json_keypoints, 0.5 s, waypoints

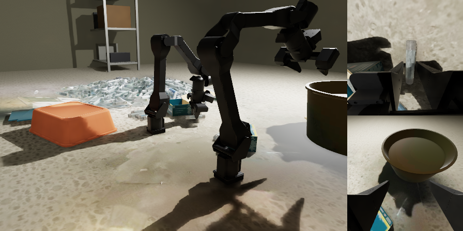R 351 -222 289, 76 1 -65, 2 -100 0, 86. L 266 304 20, 6 17 -98, -33 -93 -18, 27. Camera -483 -732 389, 49 82 -28, 86 -51 0
{"right": {"points": [259.9, -223.5, 366.9, 350.1, -168.9, 288.9, 352.0, -274.8, 288.8]}, "left": {"points": [259.0, 283.4, 137.8, 258.2, 281.9, 15.6, 274.0, 325.5, 24.0]}}

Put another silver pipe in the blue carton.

{"right": {"points": [259.8, -223.5, 367.0, 350.0, -168.8, 289.1, 352.0, -274.7, 289.0]}, "left": {"points": [252.8, 285.0, 148.8, 255.3, 291.2, 27.9, 265.8, 320.3, 33.7]}}
